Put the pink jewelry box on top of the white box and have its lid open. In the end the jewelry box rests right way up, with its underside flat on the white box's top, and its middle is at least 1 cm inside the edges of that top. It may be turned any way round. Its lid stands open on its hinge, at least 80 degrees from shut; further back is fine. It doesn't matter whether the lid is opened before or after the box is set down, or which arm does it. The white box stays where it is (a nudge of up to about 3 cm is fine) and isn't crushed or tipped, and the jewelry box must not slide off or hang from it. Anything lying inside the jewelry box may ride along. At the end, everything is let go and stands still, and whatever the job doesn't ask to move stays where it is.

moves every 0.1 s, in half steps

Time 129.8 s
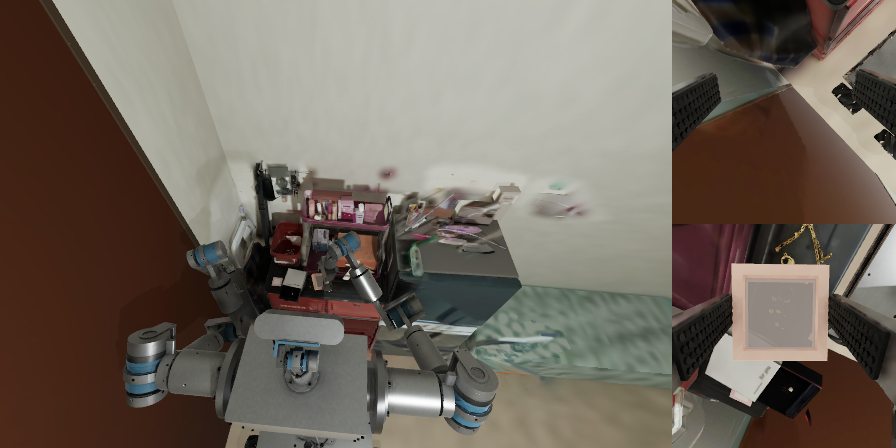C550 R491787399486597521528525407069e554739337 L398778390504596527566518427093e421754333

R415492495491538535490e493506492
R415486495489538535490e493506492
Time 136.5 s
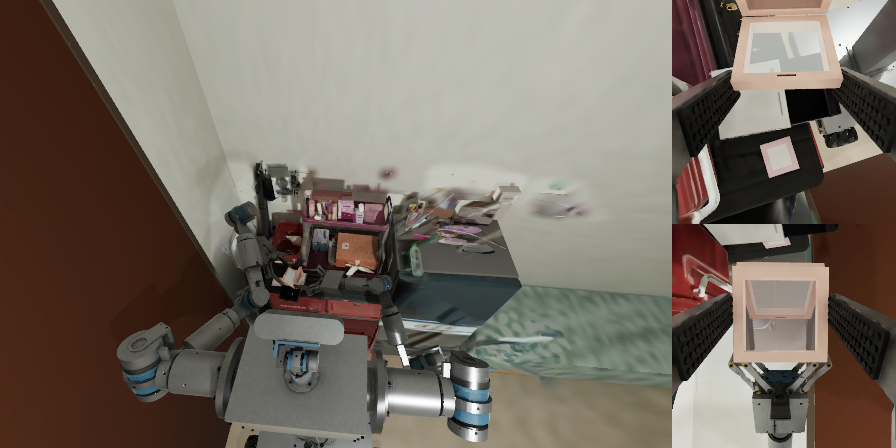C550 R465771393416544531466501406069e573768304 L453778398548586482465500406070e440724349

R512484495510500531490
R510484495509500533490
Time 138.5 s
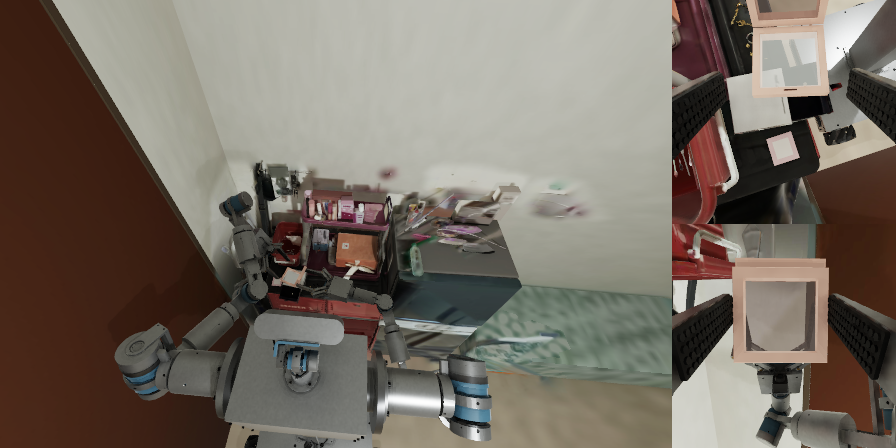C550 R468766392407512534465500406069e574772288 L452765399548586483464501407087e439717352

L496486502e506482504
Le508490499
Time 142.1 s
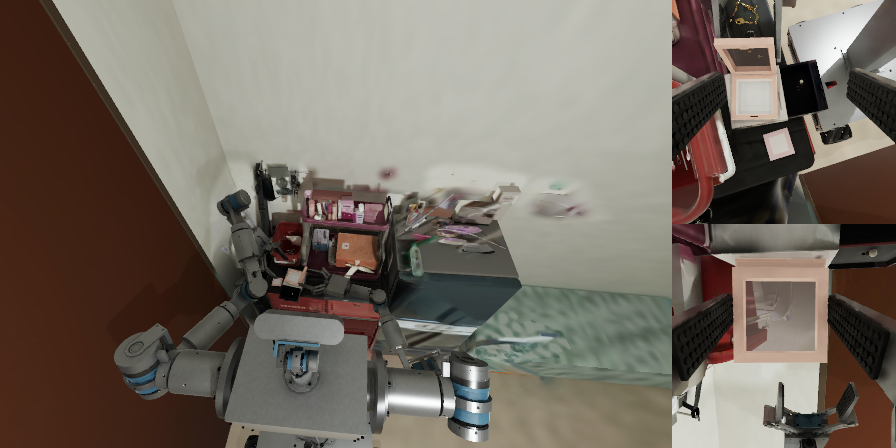C550 R467789405408519534466501406069e575770301 L450765399548586482465500406087e439715353

hold
hold
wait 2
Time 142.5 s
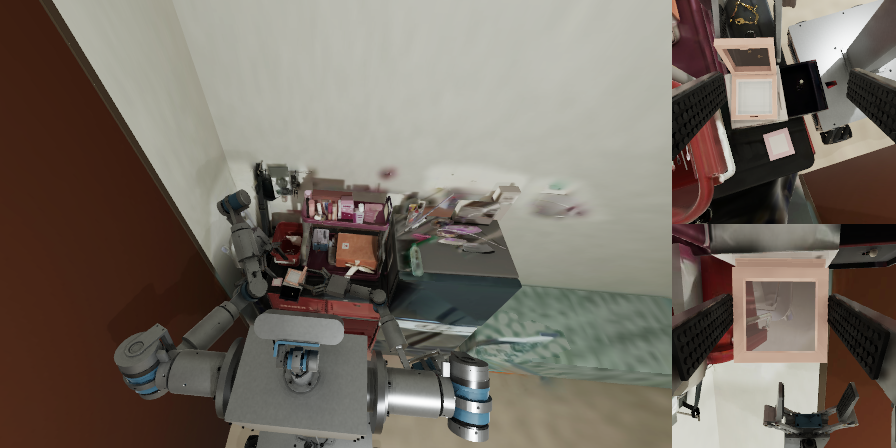C550 R467789405408519534466501406069e575769301 L450765399548586482465500406087e439715353

R500500500500500500514
R500500500500500500513
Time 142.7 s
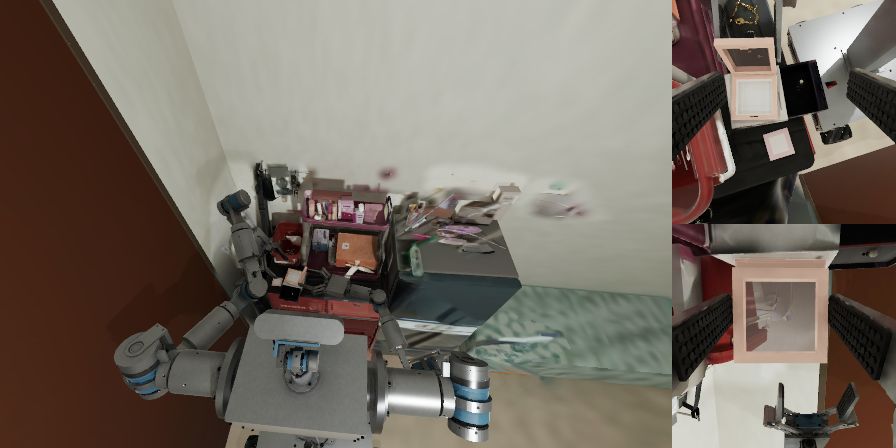C550 R467789405408519534466501406073e575769301 L450765399548586482465500406087e439715353

R500500500500500500510
hold
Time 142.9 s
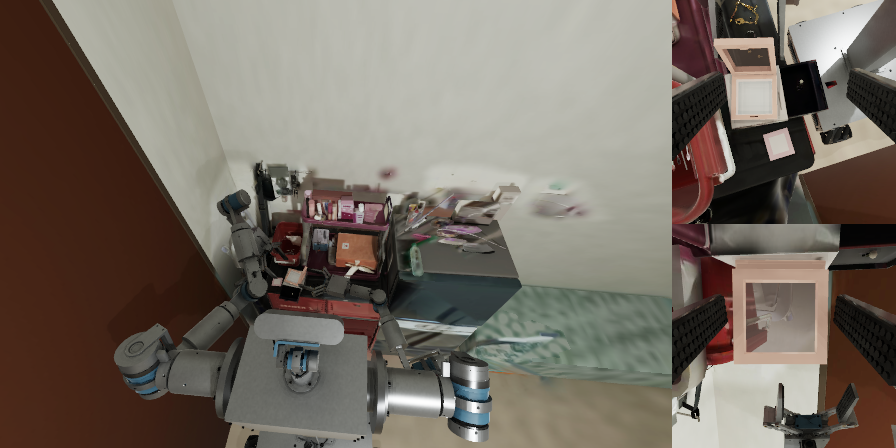C550 R467789405408519534466501406078e575769301 L450765399548586482465500406087e439715353

hold
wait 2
R515484493500500500509
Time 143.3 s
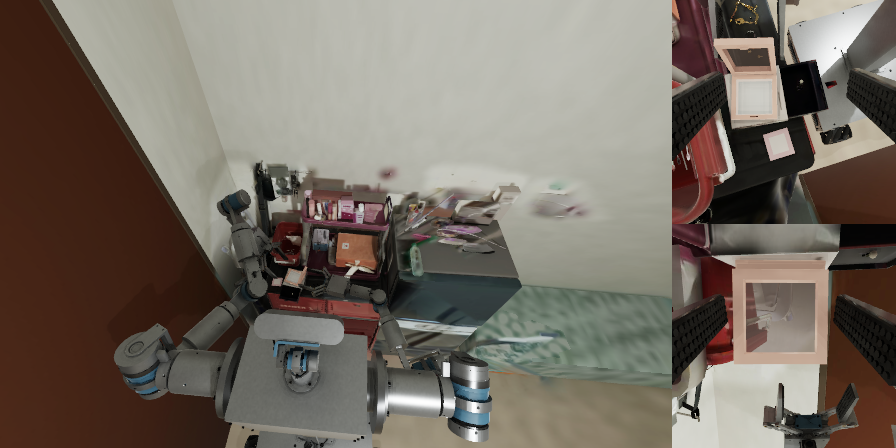C550 R467789405408519534466501406079e576770300 L450765399548586482465500406087e439715353

R533470487500500500509
R549460482500500500507
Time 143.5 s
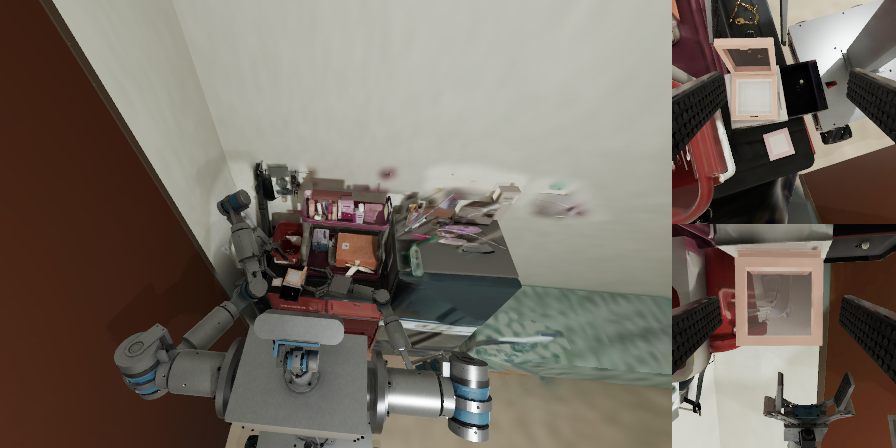C550 R471785403408519534466500406085e579770299 L450765399548586482465500406087e439715353

R557452480
R535472489
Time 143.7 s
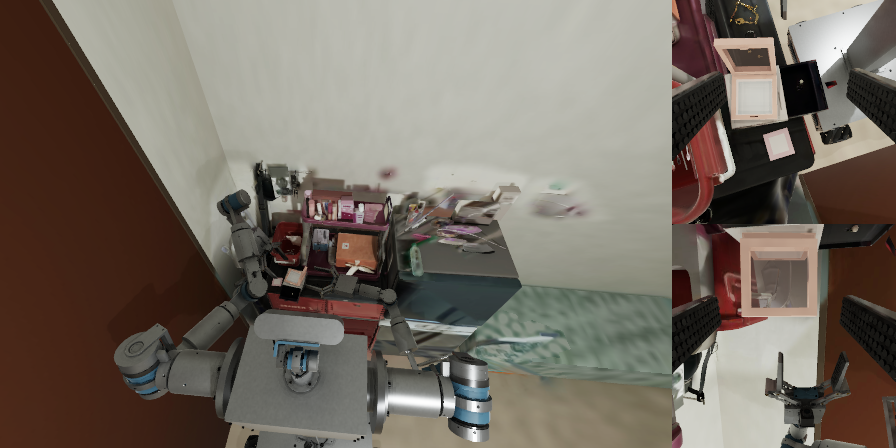C550 R476780402408519534465500406086e584771297 L450765399548586482465500406087e439715353

R512494497
hold
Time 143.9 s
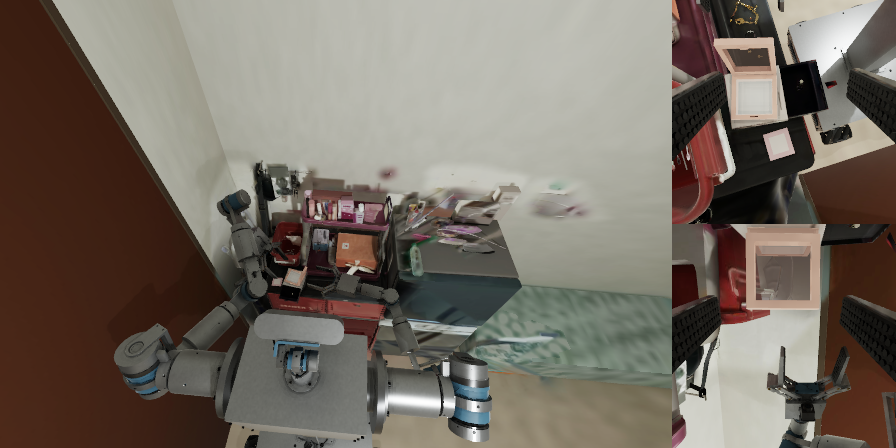C550 R477779402408519534465501406086e584771297 L450765399548586482465500406087e439715353

hold
hold
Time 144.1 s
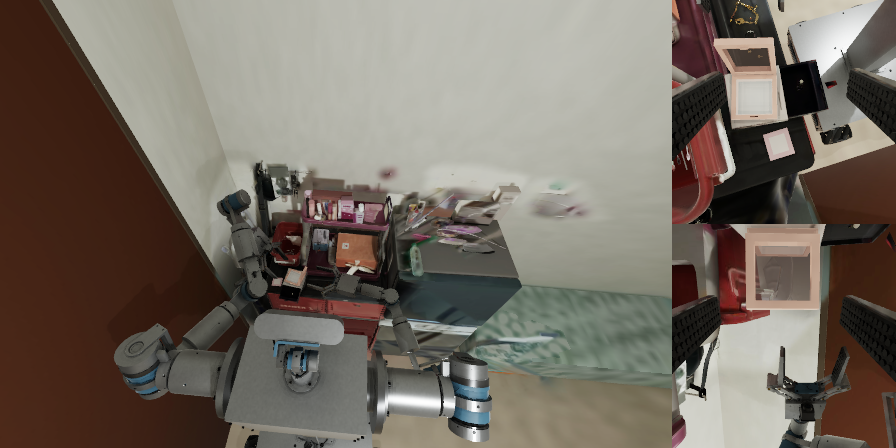C550 R477779402408519534465501406086e584771297 L450765399548586482465500406087e439715353

hold
hold
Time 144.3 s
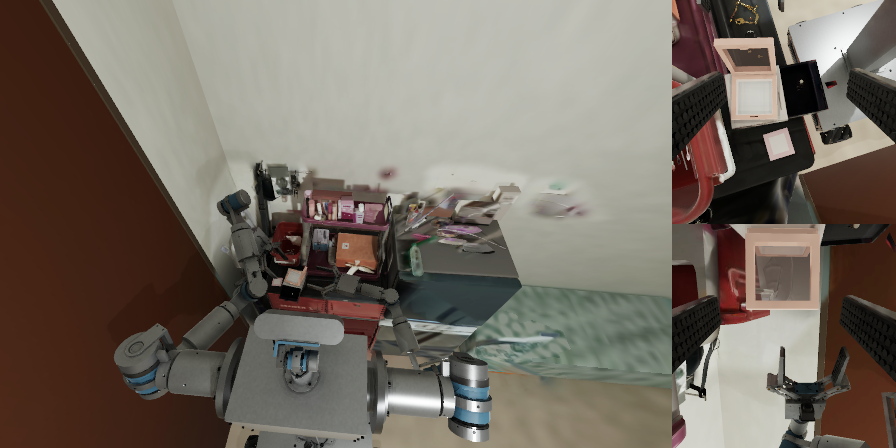C550 R477779401408519534465501406086e584771297 L450765399548586482465500406087e439715353

hold
hold
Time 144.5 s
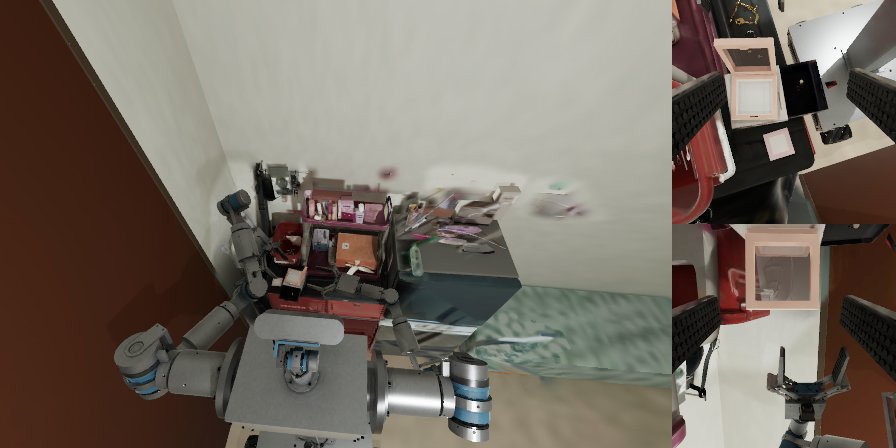C550 R477779401408519534465501406086e584771297 L450765399548586482465500406087e439715353

hold
hold
